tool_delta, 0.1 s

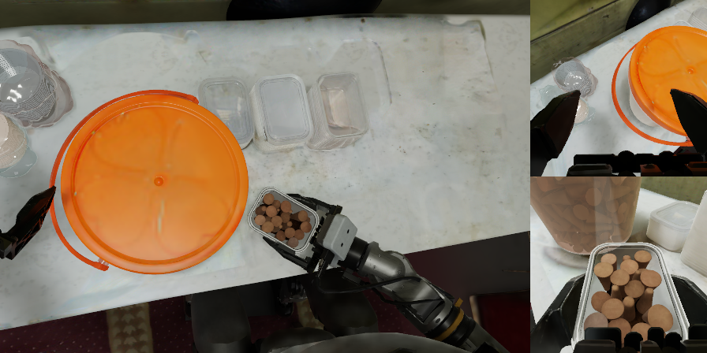R 165 649 55, -82 37 44, 48 0 88, 71. L -151 425 72, 35 62 71, 90 -2 -43, 82. Camera 704, 21 96 18, 98 -21 0

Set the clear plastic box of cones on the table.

R505491502503502499496 L500500500
